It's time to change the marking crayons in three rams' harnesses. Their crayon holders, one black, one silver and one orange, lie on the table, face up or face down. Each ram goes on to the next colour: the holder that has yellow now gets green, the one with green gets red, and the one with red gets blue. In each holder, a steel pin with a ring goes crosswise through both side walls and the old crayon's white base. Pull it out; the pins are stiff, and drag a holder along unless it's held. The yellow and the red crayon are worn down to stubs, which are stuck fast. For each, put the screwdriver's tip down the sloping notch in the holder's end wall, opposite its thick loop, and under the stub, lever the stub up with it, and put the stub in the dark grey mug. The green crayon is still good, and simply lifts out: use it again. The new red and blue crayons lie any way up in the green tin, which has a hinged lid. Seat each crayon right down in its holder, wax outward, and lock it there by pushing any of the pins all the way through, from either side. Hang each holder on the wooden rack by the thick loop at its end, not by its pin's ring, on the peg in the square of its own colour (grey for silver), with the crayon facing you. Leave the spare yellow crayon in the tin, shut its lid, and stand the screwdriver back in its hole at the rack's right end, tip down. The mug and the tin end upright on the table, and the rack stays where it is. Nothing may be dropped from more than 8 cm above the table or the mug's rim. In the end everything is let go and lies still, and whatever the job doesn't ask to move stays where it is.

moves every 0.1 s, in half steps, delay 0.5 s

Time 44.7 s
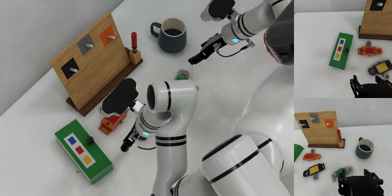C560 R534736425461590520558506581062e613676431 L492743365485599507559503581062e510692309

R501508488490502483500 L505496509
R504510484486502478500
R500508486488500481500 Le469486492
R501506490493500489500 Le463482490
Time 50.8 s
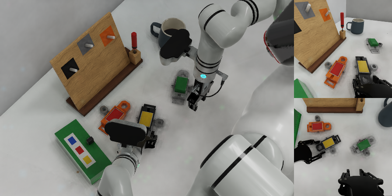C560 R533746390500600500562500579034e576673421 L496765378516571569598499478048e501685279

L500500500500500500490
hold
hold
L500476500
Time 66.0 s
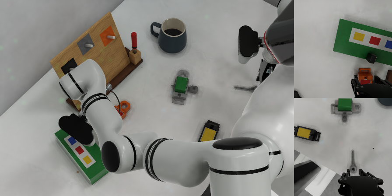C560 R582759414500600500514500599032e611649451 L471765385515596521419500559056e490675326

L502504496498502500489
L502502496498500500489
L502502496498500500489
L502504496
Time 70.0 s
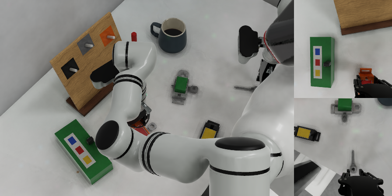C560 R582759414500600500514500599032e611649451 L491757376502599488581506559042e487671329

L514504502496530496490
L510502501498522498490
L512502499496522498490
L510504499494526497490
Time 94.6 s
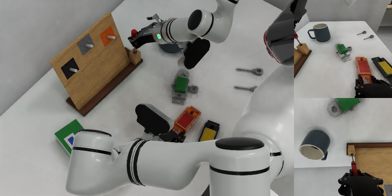C560 R487733440446571546436500424016e557634427 L520765380544571555578500438032e475660318

R519492492488512501490
R528504485482518502490
R540514480476524501490
R547518479474526499490
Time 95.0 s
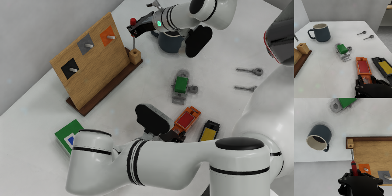C560 R487722440447571545435500424016e557626429 L520765380544571555578500438032e475660318

R547520477474528499490
R547518479474530499490
R547518479476530497490
R547518479476530497490
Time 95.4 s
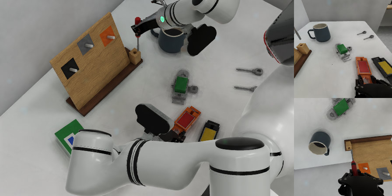C560 R492722437451576542427490433016e559623431 L520765380544571555578500438032e475660318

R547518475476530497490
R549518477478532498490
R547518477480532496490
R547520477480530496490
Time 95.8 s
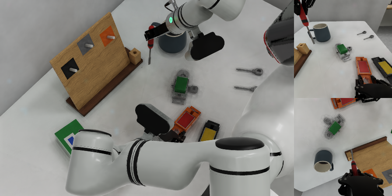C560 R502726432460584536414480453016e562624435 L520765380544571555578500438032e475660318

R547520477480532496490
R549520477481532494490
R547518477481532494490
R547518477481534492490
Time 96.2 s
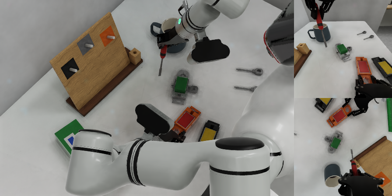C560 R511730427469590530406476477016e565626437 L520765380544571555578500438032e475660318

R547518477483534492490
R547518477485534492490
R549518473485534490490
R547518473485534490490
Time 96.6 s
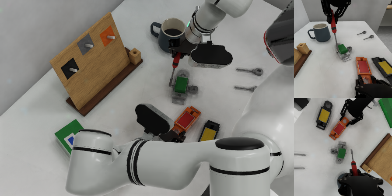C560 R521734421479595522403477504016e567629440 L520765380544571555578500438032e475660318

R528512483493518493490
R526510485495516493490
R528512483491522493490e511520505
R530512483491520493490e513522508
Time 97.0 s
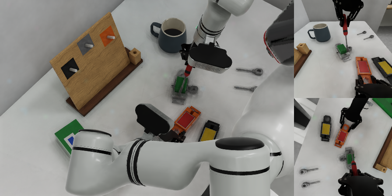C560 R531738417489598515406485531016e570632441 L520765380544571555578500438032e475660318

R519508492496512496490
R515506490496510498490
R515506490496512496490
R515506490496510496490
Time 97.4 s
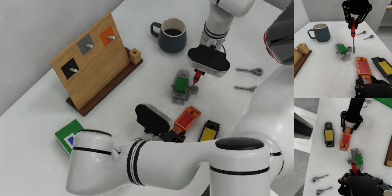C560 R537740413496599510412492546016e571634442 L520765380544571555578500438032e475660318

R511504491496510498490
R513504491496508498490
R513504491496508496490
R513504491496510496490
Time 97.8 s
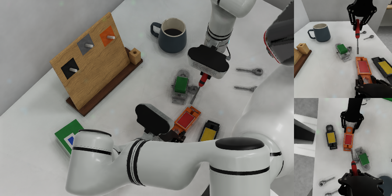C560 R541742412500600507416496554016e573637443 L520765380544571555578500438032e475660318

R507502495498506498490
R504500496
hold
hold
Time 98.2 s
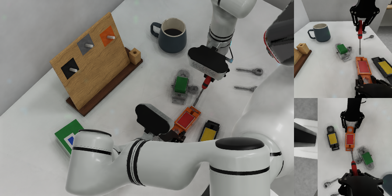C560 R543743410502600505420499559016e573638443 L520765380544571555578500438032e475660318

hold
hold
hold
hold
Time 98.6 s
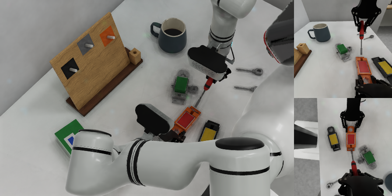C560 R544743409503600504421500562016e574639443 L520765380544571555578500438032e475660318

R496506496
R495510493498502502490
R493512493
R494510495498500502490
R495510493
R494512495
R496510498
R498504502
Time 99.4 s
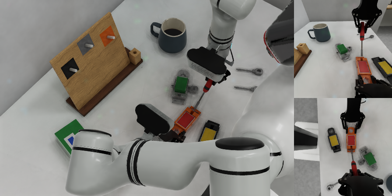C560 R543745408503600503422500562016e573640443 L520765380544571555578500438032e475660318

hold
hold
hold
R498510500
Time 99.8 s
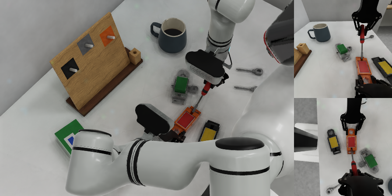C560 R542746407502600502422500562016e573641442 L520765380544571555578500438032e475660318

R494518497
R496520496498500504490
R496516496493500505490
R502514502487500511490
R503514506482500514490
R507518511478502518490
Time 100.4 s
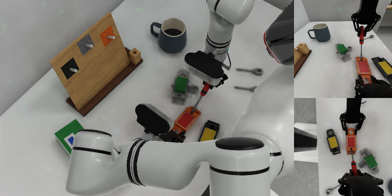C560 R542748407502600502422500562016e574642442 L520765380544571555578500438032e475660318

R505522509473502521490
R505522509471504523490
R507522509471506523490
R505522507471506521490
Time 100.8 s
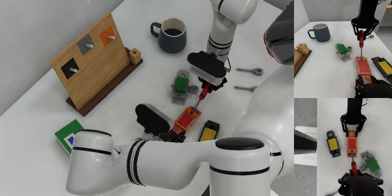C560 R541752406495600493421500561016e581645445 L520765380544571555578500437032e475660318

R505522507469506521490
R506524505470506519490
R506526501468510518490
R504526498468508518490
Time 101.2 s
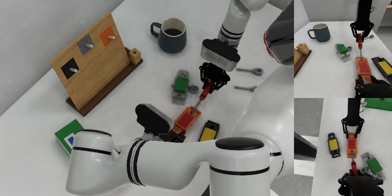C560 R543756408479594474420499560016e599649449 L520765380544571555578500437032e475660318

R502524496468506516490
R507512505483504506490
R515500512498504496490
R514490516507500495490
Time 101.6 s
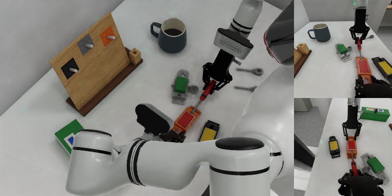C560 R543761409464582456420497559016e612659446 L520765380544571555578500438032e475660318

R512488515509500493490
R514474518515500490490
R515462524522498484490e516440536
R508474519517496492490e508464521
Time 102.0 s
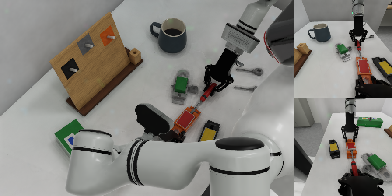C560 R544763410458574447422500562016e616667440 L520765380544571555578500438032e475660318

R501492512508496501490
R502500504
hold
hold
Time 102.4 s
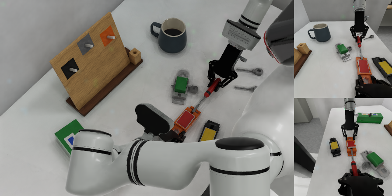C560 R548758413465582454423502563016e619661444 L520765380544571555578500438032e475660318

hold
hold
hold
R503488490515494494490 L502500500500500500515
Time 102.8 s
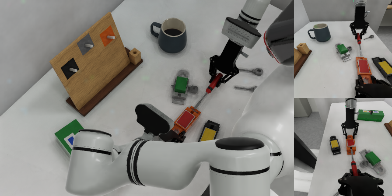C560 R548757414466583457422500562016e618656447 L520765380544571555578500438032e475660318

R508478479528488487490 L500500500500500500515
R505468474531480489490 L500500500500500500511
R506470481534480488490
R506470479534478488490 L491486489
R507472477532478486490e420492495 L484472480
R509474473530480483490 L484478482
R505472470528480483490 L491486489
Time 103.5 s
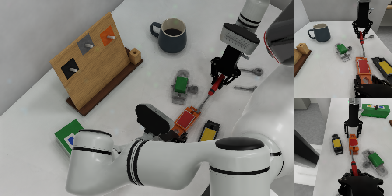C560 R549754410475591468419499559016e612650450 L520765380544571555578500437045e475660317

R507472471528480481490 L519492476500488500500
R509474471529480479490 L539496462500478500500
R506486479515486488490 L547504445496474498500
R503496490504494496490 L538506448494476497500
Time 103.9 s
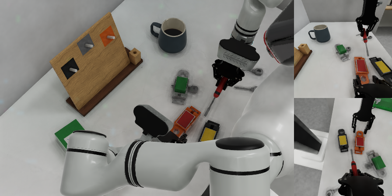C560 R551749407487598485414496550016e598645451 L519762377544571555578499437045e473658315

R506500503 L536506452494480495500
L531504461496484498500
L519504478496490498500
L518502482498492498500
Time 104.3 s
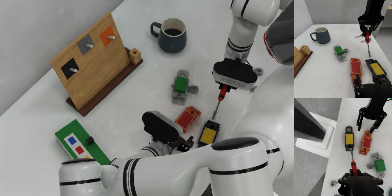C560 R552743401501600504408499538016e577644444 L525759372537570561584503445045e475661298

L515498488500492500500
L520502482498492498500
L515500488e523508476
L513500489500496498500e518504484
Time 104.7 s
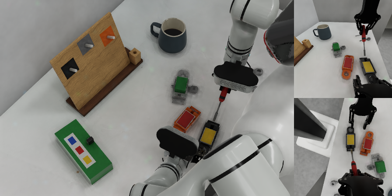C560 R553743401501600504408499538016e575644443 L531760365532571562589500454045e484669277

L511500493502496500500
L509498493
L511498491500496498500
L507500495
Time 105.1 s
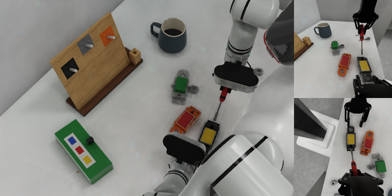C560 R553743401501600505408499538016e575644443 L534760363529571564591500459045e491672270

L504500498
hold
hold
hold
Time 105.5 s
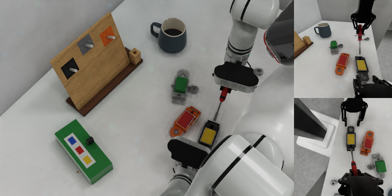C560 R553743401501600505408499538016e575644443 L536759361528571565592500461045e494673267

L505512513
L509524523
L508518519
L506514519
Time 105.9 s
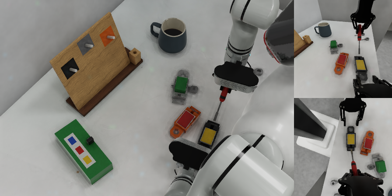C560 R553743401501600505408500538016e575644443 L536760361527571565592500461045e496674267

L506518517500502502500
L506510515
L503504508
hold
L498500500500500500475
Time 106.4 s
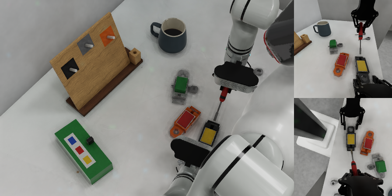C560 R553743401501600505408500538016e575644443 L537764364527571565592500461045e497677269

L498500500500500500475
L500500500500500500485
L500500500500500500490
L500500500500500500490
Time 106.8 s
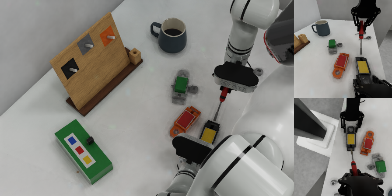C560 R553743401501600505408500538016e575644443 L538765366527571565592500461045e497679271

L500500500500500500490
hold
hold
R497506494
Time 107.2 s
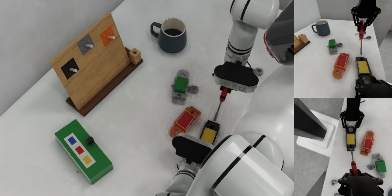C560 R553743401501600505408500538016e575644443 L538765366527571565592501461032e497679271

R495510489498500500490
R493510489
R495508491
R497506494
R496506496
R494510495
R494508495
R498504496
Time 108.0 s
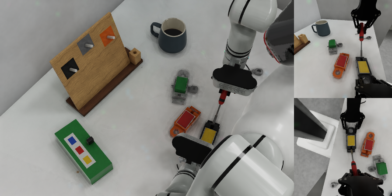C560 R552745399502600504408500538016e574646442 L538765366527571565592501461032e497679271

hold
hold
hold
R496510496498502502490
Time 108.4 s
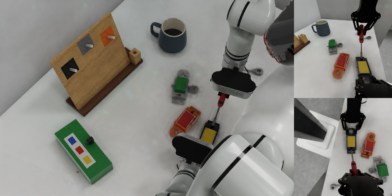C560 R552746398502600504408500538016e574647441 L538765366527571565592501461032e497679271

R495518493496502504490
R498518496494500503490
R498516496492500503490
R500514504485502506490
R501514508479500510490
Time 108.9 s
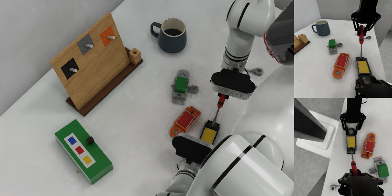C560 R551747398501600503408500538016e574648441 L538765366527571565592501461032e497679271

R503518510473502511490
R503522510468504513490
R503522508466506514490
R503522508464506512490
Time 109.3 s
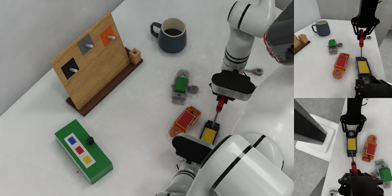C560 R551751397498600496407500538016e580649443 L538765366527571565592501461032e497679271

R503522508464506512490
R505522509464508512490
R505522507465508510490
R504524504465508508490
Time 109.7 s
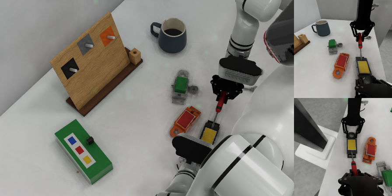C560 R551755399489596475407498536016e596650449 L538765366527571565592501461032e497679271

R502524500465508508490
R502524498465506510490
R505512509483504504490
R508498515498504496490
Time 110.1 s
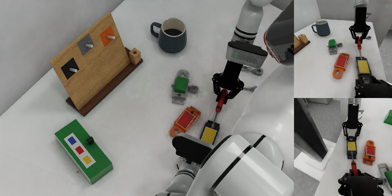C560 R552760400479585452406498535016e608657447 L538765366527571565592501461032e497679271

R506490521508500497490
R506488519511500495490
R508474521519500494490
R511462529525500491490e528442533
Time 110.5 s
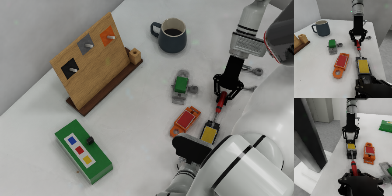C560 R553764401473572436408500538016e611666441 L538765366527571565592501461032e497679271

R505472523516498498490e518466518
R500492514508496503490
R501502506
hold
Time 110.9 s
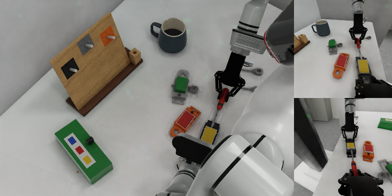C560 R554760404476578442408501539016e613663444 L538765366527571565592501461032e497679271

hold
R486486517511494509490 L500500500500500500515
R472470531522488519490 L500500500500500500515
R463464538528484521490 L500500500500500500511
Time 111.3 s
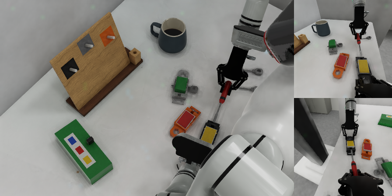C560 R555757406478582448408499538016e616657447 L538765366527571565592501461032e497679271

R461468538528482519490
R458468533528480519490 L494486485
R456470533530480520490 L487472474
R452472531530480518490e489482507 L480478478496496498513
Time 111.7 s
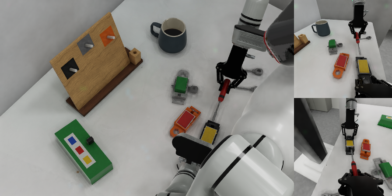C560 R552754409475584453406491534016e616654448 L538765366527571565592501461043e497678271

R450472531530480518490e485488504 L477488489494494497513
R449472526532480516490 L457488503486484496508
R449474526532480516490 L438486511478476496500
R447474526533478514490 L438486511479474494500
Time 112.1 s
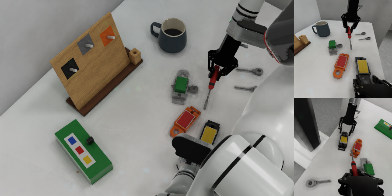C560 R543748416468589467406472517016e615648451 L537762364528570565592501460045e497677270

R449476524531480512490 L440488511479474494500e490502513
R447476520531480510490 L438486515480472496500e486504521
R447480520533480508490 L433482519482474500500
R467488508519488506490 L465490510490486499500
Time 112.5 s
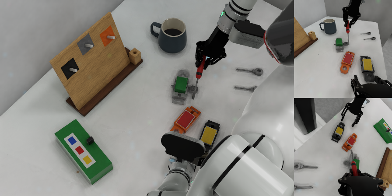C560 R533742422461590483409460497016e610645452 L527759364522576561596495472058e495674267

R469488507520488504490 L466490512490486499500
R458484517530484503490 L446488512484476498500
R442478518534480506490 L435480521484472500500
R444480518534482504490 L438484517484472498500
